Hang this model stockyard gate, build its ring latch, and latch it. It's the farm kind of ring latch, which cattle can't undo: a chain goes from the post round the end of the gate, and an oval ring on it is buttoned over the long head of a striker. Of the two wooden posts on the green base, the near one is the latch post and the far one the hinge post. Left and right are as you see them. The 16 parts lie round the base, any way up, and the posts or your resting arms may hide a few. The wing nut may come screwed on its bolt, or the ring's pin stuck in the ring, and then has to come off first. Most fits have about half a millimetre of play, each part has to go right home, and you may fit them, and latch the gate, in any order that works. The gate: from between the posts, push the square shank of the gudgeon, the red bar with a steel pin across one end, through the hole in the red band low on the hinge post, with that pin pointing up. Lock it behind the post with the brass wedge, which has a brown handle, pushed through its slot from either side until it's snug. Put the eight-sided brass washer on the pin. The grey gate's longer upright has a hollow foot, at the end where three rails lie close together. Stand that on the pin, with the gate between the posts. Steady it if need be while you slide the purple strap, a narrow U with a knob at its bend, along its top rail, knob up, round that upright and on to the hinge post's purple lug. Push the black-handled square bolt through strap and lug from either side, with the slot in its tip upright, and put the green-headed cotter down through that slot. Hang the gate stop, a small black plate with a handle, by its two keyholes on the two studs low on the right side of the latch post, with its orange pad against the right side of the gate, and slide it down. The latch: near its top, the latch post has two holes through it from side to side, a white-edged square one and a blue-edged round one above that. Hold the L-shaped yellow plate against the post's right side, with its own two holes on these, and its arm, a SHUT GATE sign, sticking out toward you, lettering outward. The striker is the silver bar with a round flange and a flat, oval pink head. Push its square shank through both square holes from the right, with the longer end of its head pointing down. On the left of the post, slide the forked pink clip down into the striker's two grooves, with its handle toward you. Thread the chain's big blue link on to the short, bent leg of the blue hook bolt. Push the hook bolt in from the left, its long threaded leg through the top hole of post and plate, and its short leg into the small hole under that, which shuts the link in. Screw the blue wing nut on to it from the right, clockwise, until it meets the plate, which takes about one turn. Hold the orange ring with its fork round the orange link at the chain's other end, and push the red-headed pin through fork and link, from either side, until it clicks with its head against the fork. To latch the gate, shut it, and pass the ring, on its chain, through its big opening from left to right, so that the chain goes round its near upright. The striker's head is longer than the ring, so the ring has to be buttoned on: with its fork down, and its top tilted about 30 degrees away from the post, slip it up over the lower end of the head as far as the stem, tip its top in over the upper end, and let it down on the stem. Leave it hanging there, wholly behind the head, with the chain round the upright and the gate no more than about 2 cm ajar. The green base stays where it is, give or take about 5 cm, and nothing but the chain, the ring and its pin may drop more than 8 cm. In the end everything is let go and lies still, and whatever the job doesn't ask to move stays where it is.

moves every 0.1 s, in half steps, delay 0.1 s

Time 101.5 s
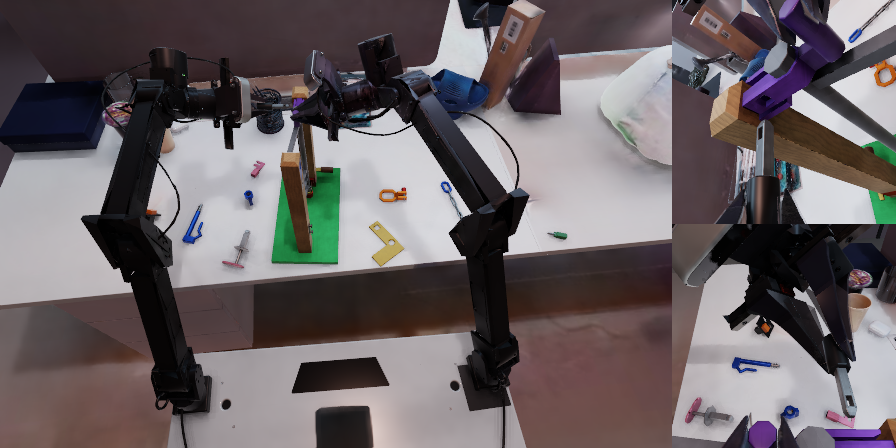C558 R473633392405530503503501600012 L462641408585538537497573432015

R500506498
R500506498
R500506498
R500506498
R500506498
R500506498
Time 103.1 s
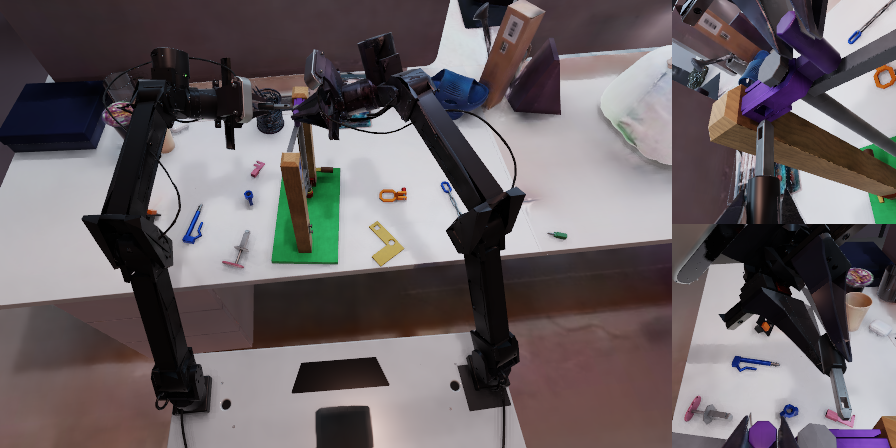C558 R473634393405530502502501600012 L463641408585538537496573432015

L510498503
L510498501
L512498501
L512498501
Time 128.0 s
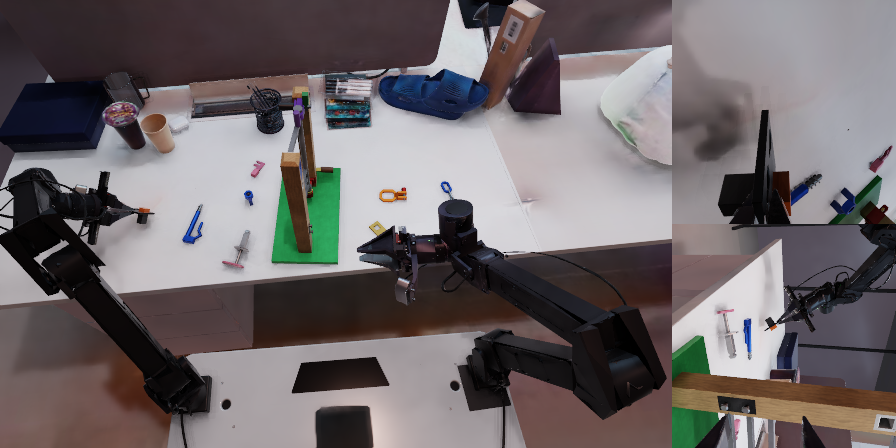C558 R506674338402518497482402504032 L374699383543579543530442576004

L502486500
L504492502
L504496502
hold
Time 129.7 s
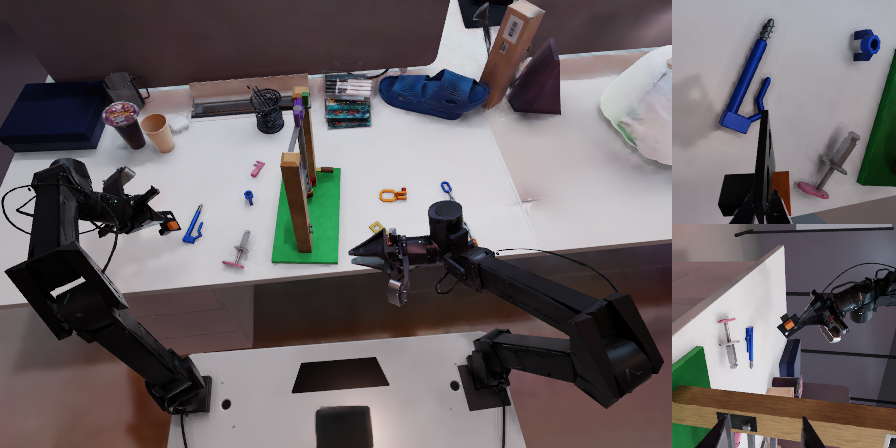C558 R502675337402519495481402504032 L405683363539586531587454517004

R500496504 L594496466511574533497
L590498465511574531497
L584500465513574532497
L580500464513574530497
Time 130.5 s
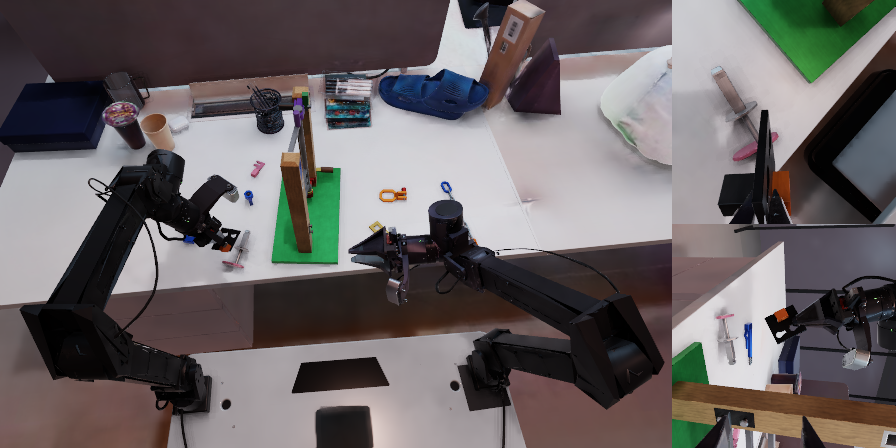C558 R501674338402519496481402503032 L438680349529595515567491426004

L560498466517574526497
L558498466517576526497
L556496468520576524497
L554496470520576524497
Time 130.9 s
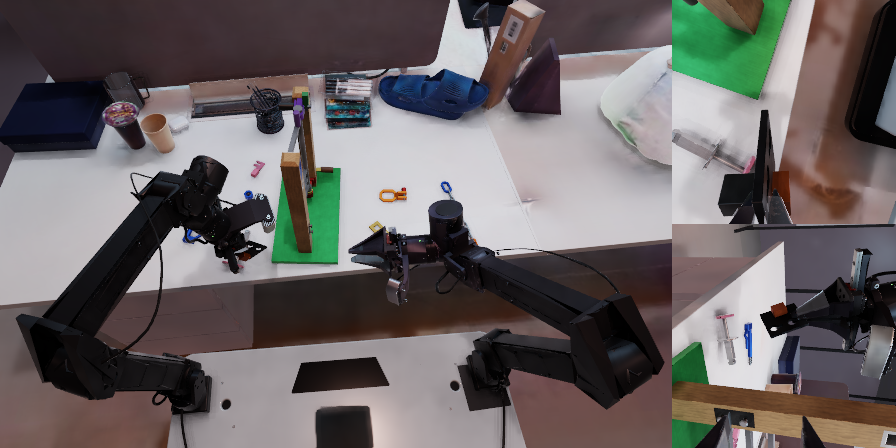C558 R501674338402519496481402503032 L450678343523596514523508403004

L551494471522574522497
L551492473522574522497
L551488477524574523497
L550488479524574521497
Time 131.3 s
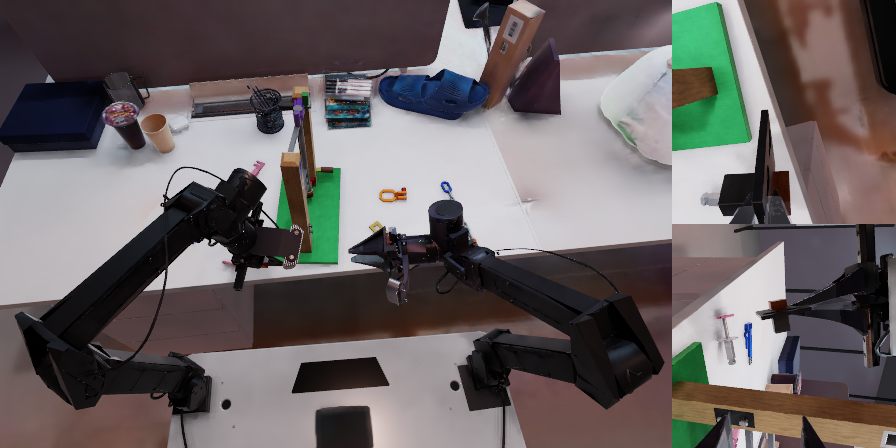C558 R501674338402519496481402503032 L461676337519597516472521406004

L550490481524574521497
L552492483524576521497
L553492490524576521497
L553492494524576521497
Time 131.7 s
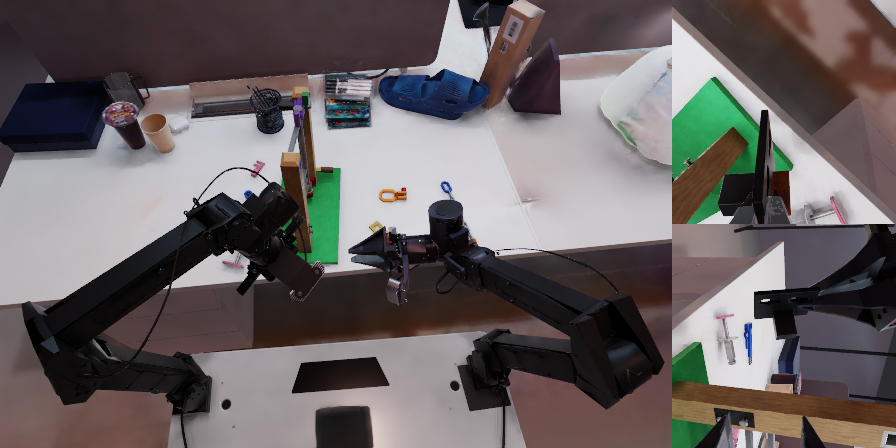C558 R501674338402519496481402503032 L472673334519596520429527436004

L554496502524576521497
L553498508524576521497
L546502517522564518497
L540502522520554516497
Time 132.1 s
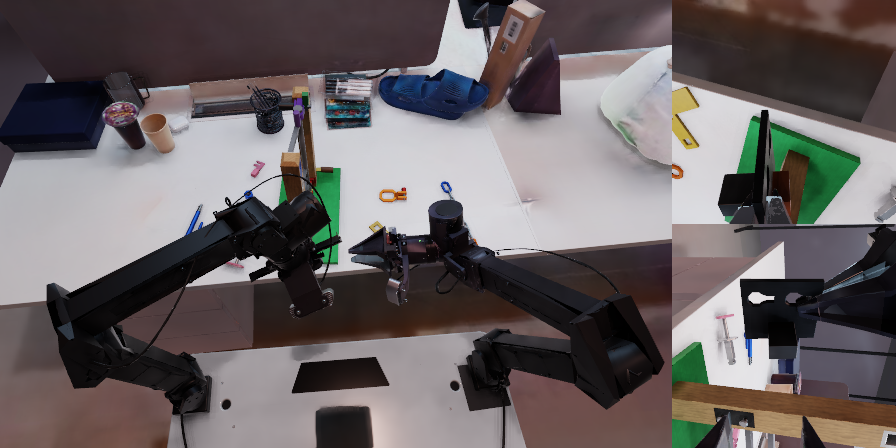C558 R501674338402519496481402503032 L484671334519595523405524481004

L528504523515538512497
L520506522511526509497
L510504517507512507497
L505504513506504505497
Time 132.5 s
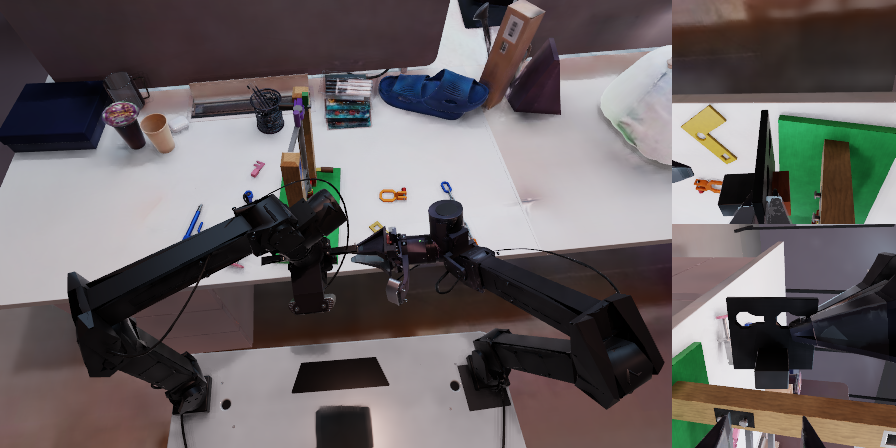C558 R501674338402519496481402503032 L490671337519595524402519505004

L501502510
L501504510
L501504508
L501504508
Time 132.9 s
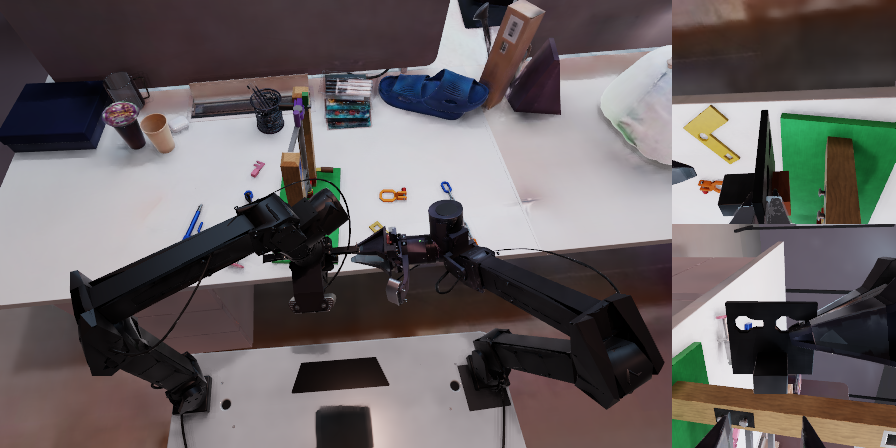C558 R501674338402519496481402503032 L490671337519595525402518507004

L501502508
L500500504
hold
hold
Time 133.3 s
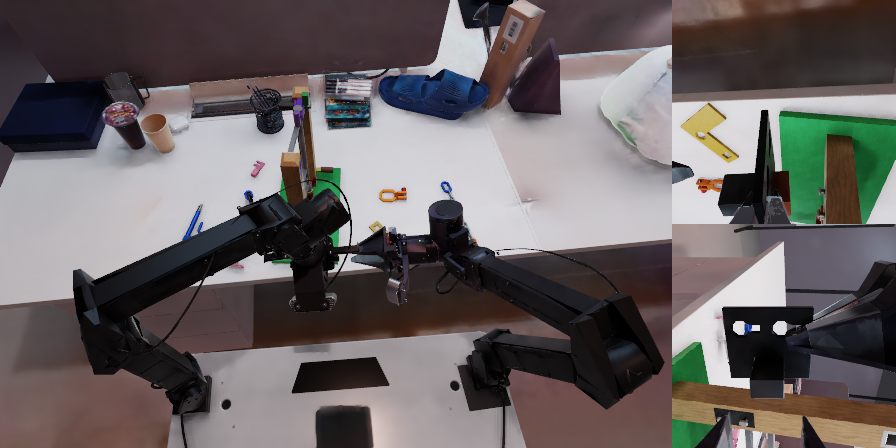C558 R501674338402519496481402503032 L490671338518595526402517507004

hold
R484504500
R468508501502500502500
R466508502
R472506503
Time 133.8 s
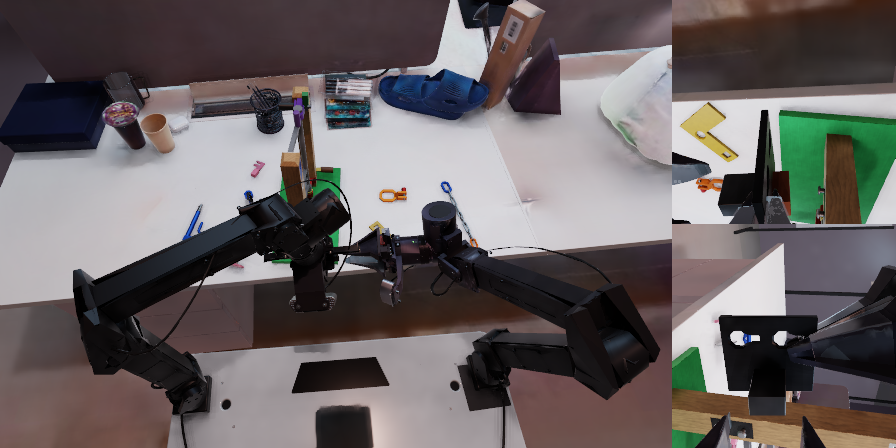C558 R498675337402519496481402503032 L490671338518595526402517507004

R478506502
R480504502
R480504502
R480504502
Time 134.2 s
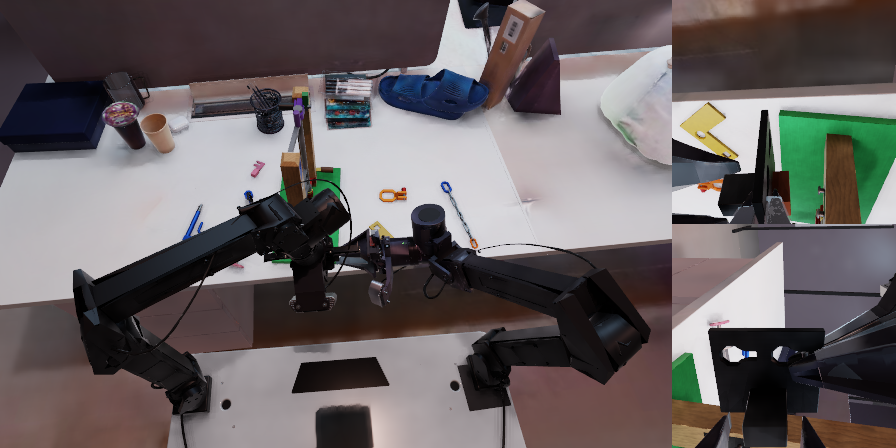C558 R493676337402518496481402503032 L490671338518595526402517507004

R488502503
R494500501
R498500502500500500468
R498500500500500500468
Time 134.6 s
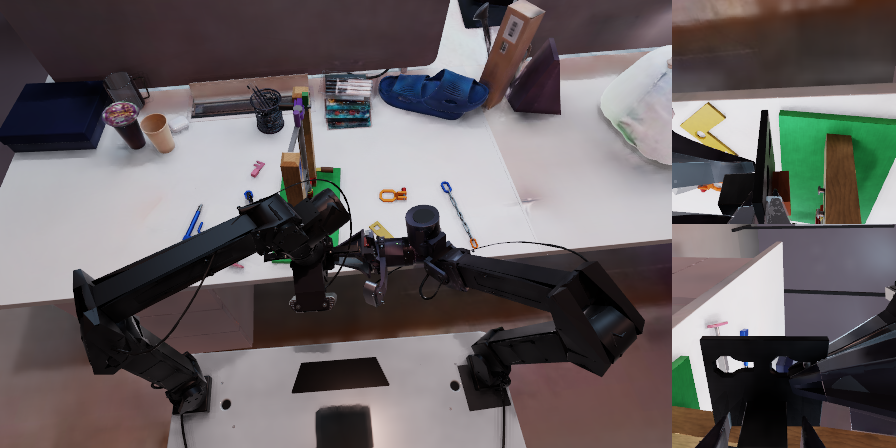C558 R491677337402518496482402502026 L490671338518595526402517507004

R500502500500500500481
R500502500500500500481
R500502500500500500481
hold
hold
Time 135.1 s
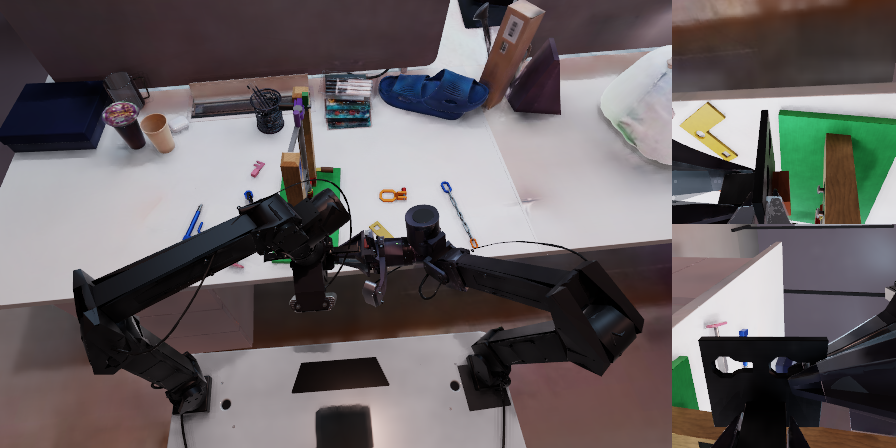C558 R491677338402518496482402502020 L490671338518595526402517507004

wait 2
L500500500500500500514
L500500500500500500511
L500498500500500500508
hold
L496488496
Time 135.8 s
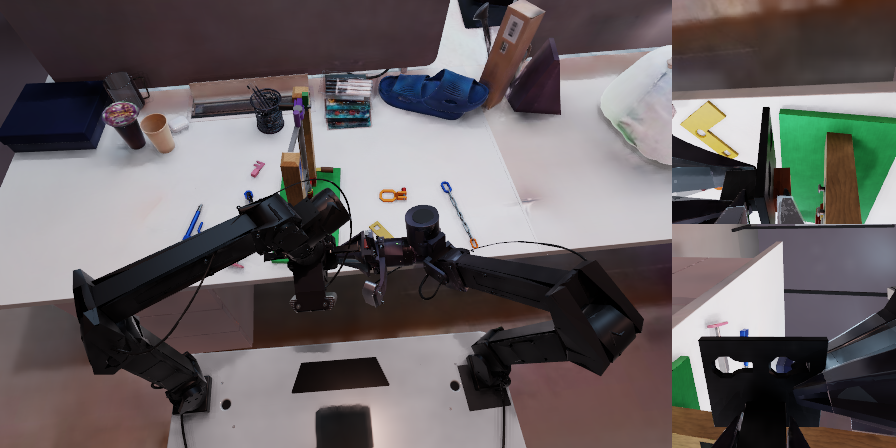C558 R491677338402518496482402503020 L490671338518595526402517507014

L495478493
L491470489
L489466487
L489472487
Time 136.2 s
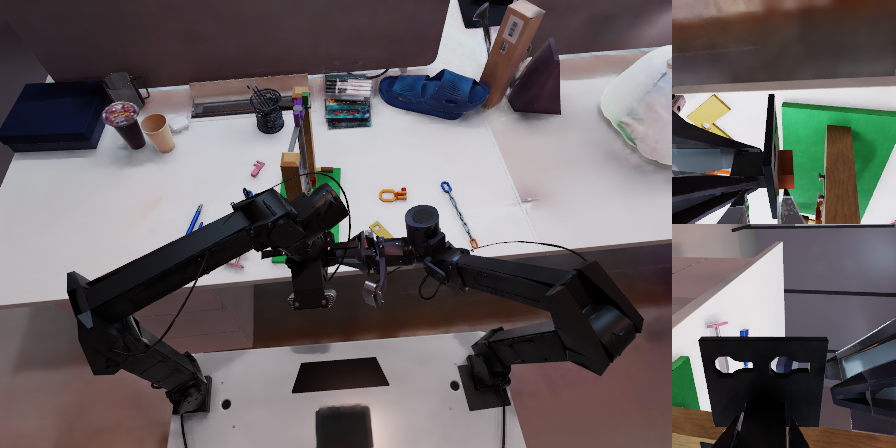C558 R491677338402518496482402503020 L490666337519594527402518506014

L491480489
L495492491
L496498496
L496502496
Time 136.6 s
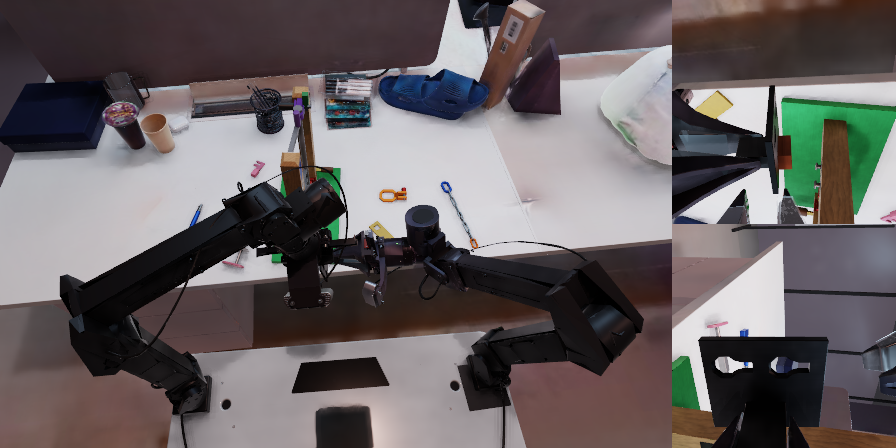C558 R491677338402518496482402503020 L489662336519595527402518506014

L498502498
hold
hold
hold
hold
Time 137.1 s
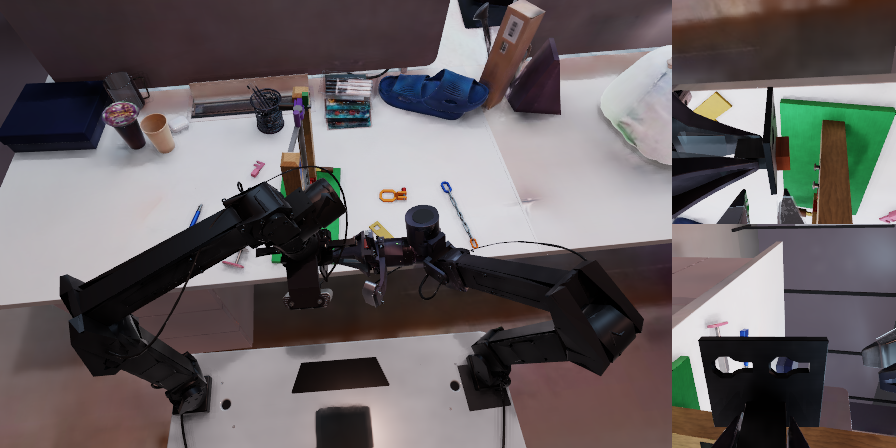C558 R491677338402518496482402503020 L488662336518595526402517506014

hold
R516502522499502506490 L483484494496482498500
R532506542499502514490 L467468488493466493500
R522510575500502518490 L433464485487442493500
R504510595504500521490 L409468486483424492500
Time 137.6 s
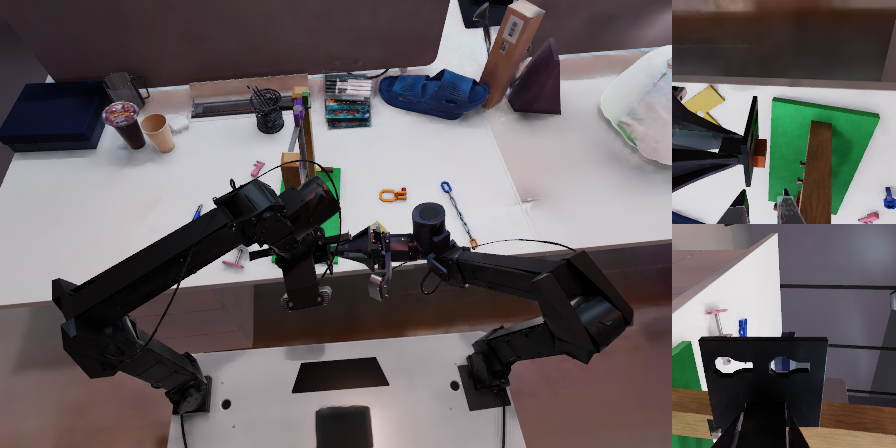C558 R494679344401514498486401504020 L484659335517595526402520492014

R481520605508500519490 L394494493481416494505
R465528601508500517490 L394518499480414496505
R464532575507500513490 L399548505478416498505
R472528555505500511490 L404564510478416498500
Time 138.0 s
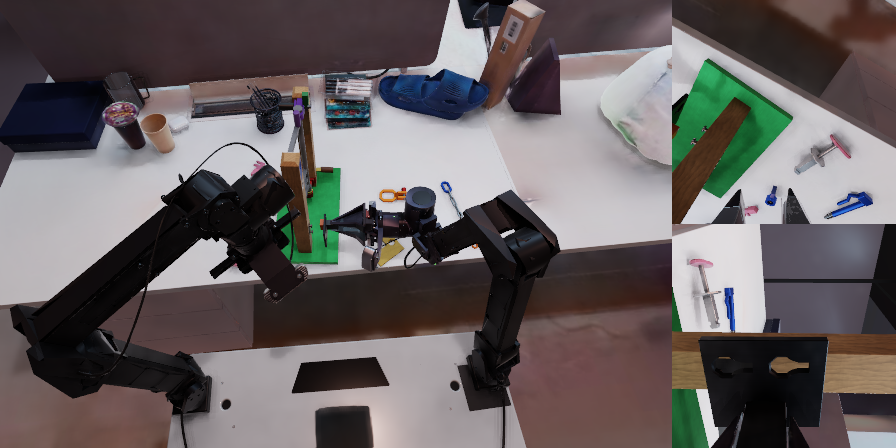C558 R490685363400504499496400502020 L462659333506597522421518442019

R476518532503500506490 L416574515482416496500
R480510518 L425580520485418494500
R489502509 L439580524487418495500
R495500506 L447576528488416495500
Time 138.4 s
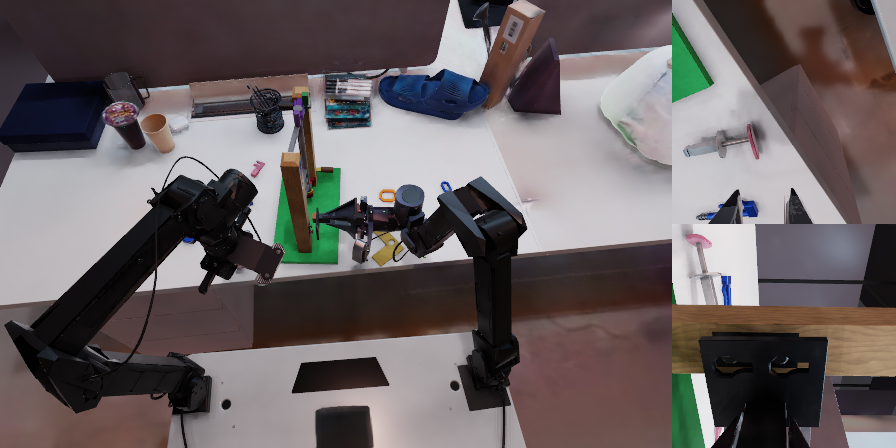C558 R486689368400501498499400500020 L444673334496599511463509407021

R499498506 L458568534490416495506
R499498506 L464562538490414495506
R500500504 L475554546492414495506
L481548550492414495500
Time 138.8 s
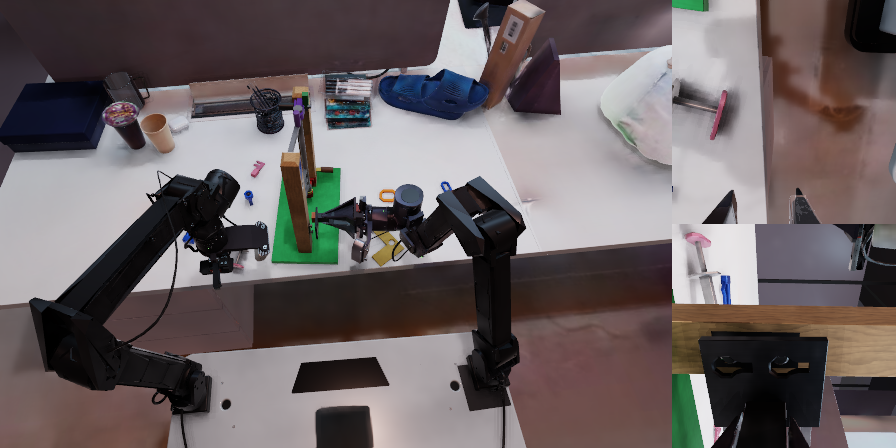C558 R485689369400501498499400500020 L436686338494600501516502401027

L492540559494414497500
L499534568496412500500
L506532573498414502500
L512530576498414502500
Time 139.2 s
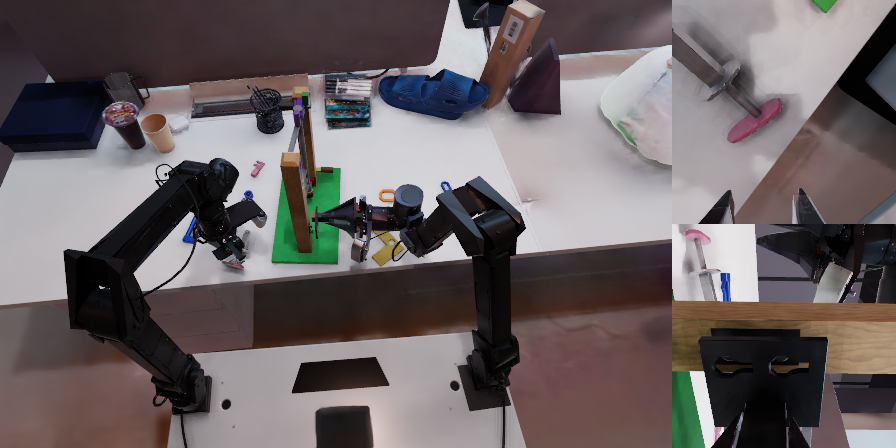C558 R485689369400501499499400500020 L435694348495600493565498424029

L515526566498426502505
L514522554500440502505
L512514536500458502500
L509510525500470500500
